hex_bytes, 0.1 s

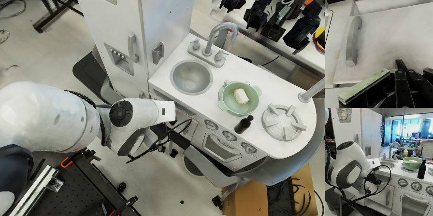R 36 774 346, 42 82 38, -68 1 73, 0. Camera 937, 0 91 42, 100 0 0

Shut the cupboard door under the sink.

800800800800800800FFF
